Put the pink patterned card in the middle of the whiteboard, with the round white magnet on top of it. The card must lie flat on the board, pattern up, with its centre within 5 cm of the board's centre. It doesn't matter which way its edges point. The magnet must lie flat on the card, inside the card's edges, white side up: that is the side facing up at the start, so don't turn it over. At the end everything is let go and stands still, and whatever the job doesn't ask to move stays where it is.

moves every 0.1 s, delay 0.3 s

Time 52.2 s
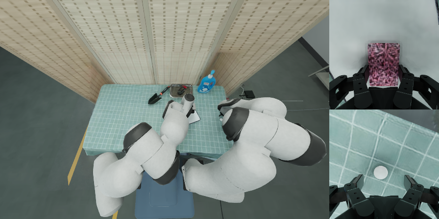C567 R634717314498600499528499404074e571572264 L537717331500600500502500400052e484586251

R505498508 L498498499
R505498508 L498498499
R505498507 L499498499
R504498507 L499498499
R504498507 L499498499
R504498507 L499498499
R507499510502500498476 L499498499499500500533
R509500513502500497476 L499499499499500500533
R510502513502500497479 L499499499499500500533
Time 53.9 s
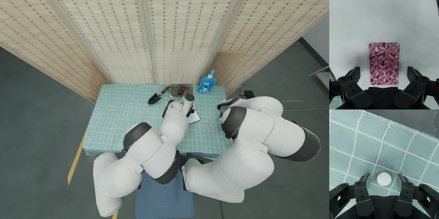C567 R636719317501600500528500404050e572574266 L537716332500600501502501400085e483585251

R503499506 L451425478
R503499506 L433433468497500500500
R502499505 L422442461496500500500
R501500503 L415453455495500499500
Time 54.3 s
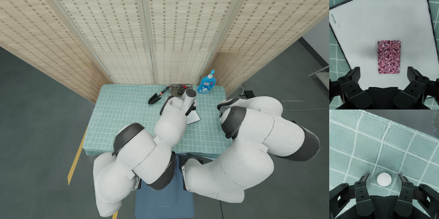C567 R636718317501600500528500404050e572574266 L534699335500600503501503400085e476577248

L413462452495500499500
L413468450496500498500
L414471449496500498500
L416472449496500497500
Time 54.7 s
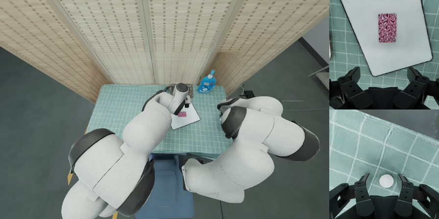C567 R636718318502600501528501404050e572574266 L512684331498600504502504400085e458563242

L417472450496500496500
L420473452496500495500
L423474454496501495500
L432477456496501495500
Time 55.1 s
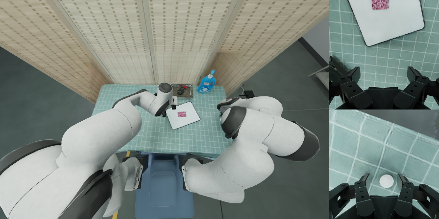C567 R637718318502600501528501404050e572574267 L487676324495600503502504400085e435555234

L440481458497501495500
L453486462497502495500
L463490466497502496500
L475494470497503497500
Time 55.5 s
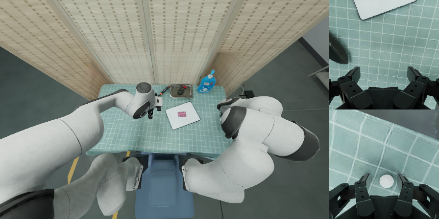C567 R637718318502600501528501404050e572574267 L464668318496600503504503400085e413553224

L483498475497504497500
L492501479497505498500
L497504481496505498500
L499505483496504499500
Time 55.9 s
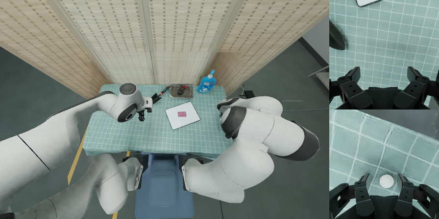C567 R637718318502600501528501404050e572574267 L454663314498600503506503400085e402556216

L500506484496504499500
L500506484497504499500
L500506485497504499500
L500506485497504499500
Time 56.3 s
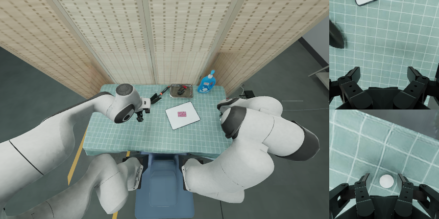C567 R637718318502600501528501404050e572574267 L453663313499600503505503400085e400556214

L500505485497504499500
L500505485497504499500
L500505485497504498500
L500505485497504498500
L499506485496504498500
L499506485496504498500
L500506485496504498500
R499500498 L500506485496504498500
R498500496499500501500 L500506485496503498500
R497501494 L500506485496503498500
R496501492498500502500 L500506485496503498500
R496501493 L500506485496503498500
R496501494 L500506485496504498500
R496500494 L500505487497503498500
R496500495 L501503490498502498500
R496499495 L501501493498501498500
R496499495 L501500494
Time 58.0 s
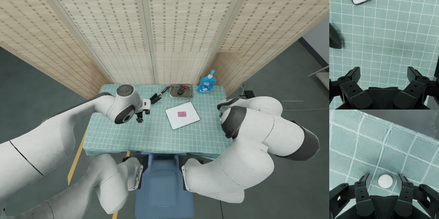C567 R637719317502600501528500404050e572574267 L453664311498600501503501400085e400556213

R496499495 L501500495
R496499495 L501501495
R496499495 L501501495
R496499495 L501501495
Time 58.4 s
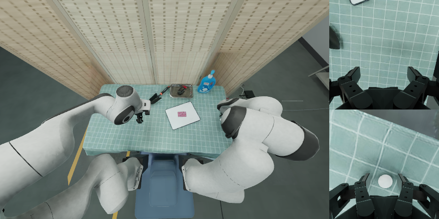C567 R636719317501600501528500404050e572574267 L453664311499600501503501400085e399557213

R497499496 L501501495
R499498497 L501501495
R500497498 L501501496
R500497499 L502500497
R500497499 L501500498
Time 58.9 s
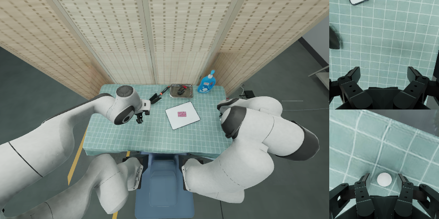C567 R635719317500600500528500404050e572574267 L453664310498600501502501400085e399557213

R500497499
R500497499
R500497499
R500497499
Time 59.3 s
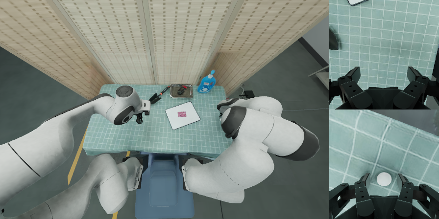C567 R636719316500600499528500404050e572574267 L453664310499600500502500400085e399557213

R500497500
R499497500
R499498500
hold
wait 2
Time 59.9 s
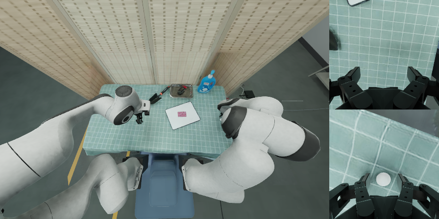C567 R636719316500600500528500404050e572574266 L453664309500600500502500400085e399557212

R499499500500500500460
R499499500500500500460
R499499500500500500460
R499500500500500500462
R499500499500500500472
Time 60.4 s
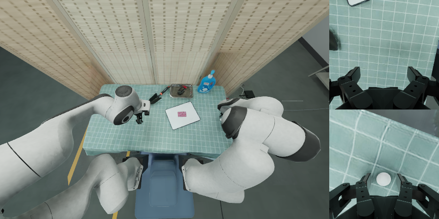C567 R636719316500600500528500404037e572574266 L453664309500600500502500400085e399557212

R499500499500500500475
R499500499500500500475
R499500500500500500475
hold
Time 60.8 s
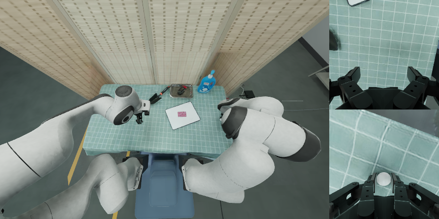C567 R635719316499600500528500404025e572573266 L453664309500600500502500400085e399557212

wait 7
R500493500
R500486500
R500475500
R500466500
R489462501
R478461502
R458468504
R443476506
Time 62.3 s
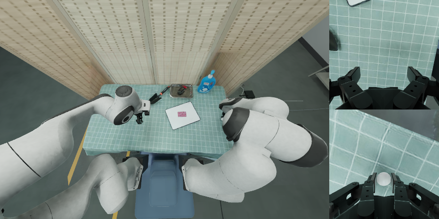C567 R636711317499600500530500405025e570570262 L453664309500600500502500400085e399557213

R429485507
R422490508
R419494508
R419496509501502498490
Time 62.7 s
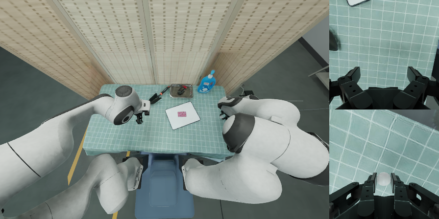C567 R622703319499600500530500405025e564564255 L453664309500600500502500400085e399557213

R421497511502503498490
R421498512503503497490
R421498514503503498490
R421498515503503498490
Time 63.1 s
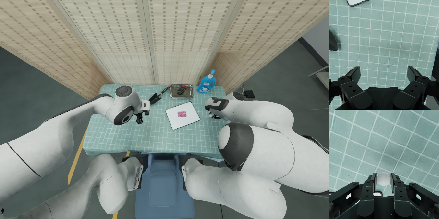C567 R596702322498600497531498405025e557560249 L453664309500600500502500400085e399557213

R421500516503503498490
R422501516503503498490
R425506516503503498490
R427510516503503498490
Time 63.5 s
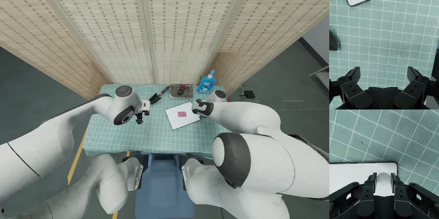C567 R571701326498600497531498405025e551558246 L453664309500600500502500400085e399557213

R439517516503503498490
R449525517503503498490
R469532517502504498490e482518532
R484536517502504498490e485520536
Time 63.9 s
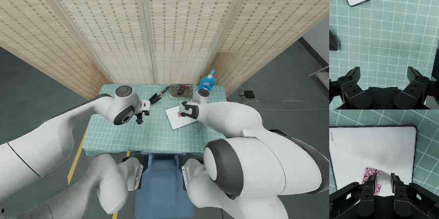C567 R547702328498600498531498405025e546559247 L453664309500600500502500400085e399557213

R496535517502505499490
R502531517502504499490
R503525516502505500490
R501520516502504500490
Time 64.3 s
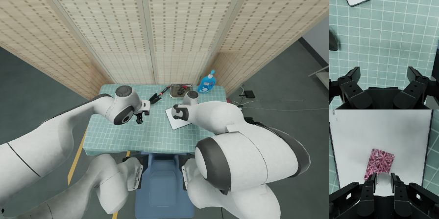C567 R538708328500600498532498405025e542561251 L453664309500600500502500400085e399557213

R499516515502504501490
R499514514503503501490
R499512514503503501490
R500511513503503501490
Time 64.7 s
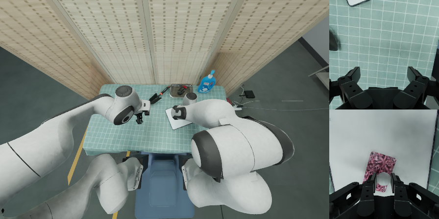C567 R539713329501600497531497405025e541563255 L453664309500600500502500400085e399557213

R500510513502503501490
R500509513502502501490
R500509513502502500490
R499509512502502500490
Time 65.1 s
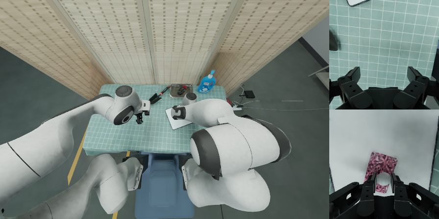C567 R539713329500600498530498405025e540564256 L453664309500600500502500400085e399557213

R500509512
R500509512
R500509512
R500509512
R500509512
R499509511
R499508508
R499505505
R499502503
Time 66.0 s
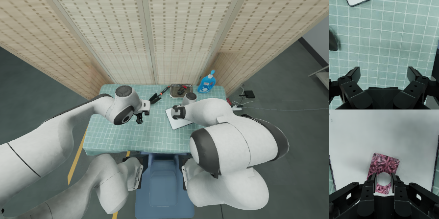C567 R539714331501600499529499404025e540565257 L453664309500600500502500400085e399557213

hold
hold
hold
hold
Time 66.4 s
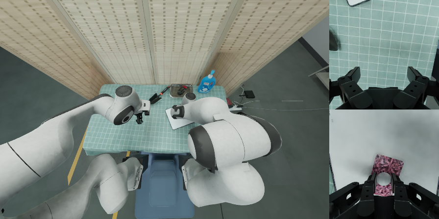C567 R539716332501600499529499404025e539566259 L453664309500600500502500400085e399557213

hold
hold
hold
R500499499500500501540
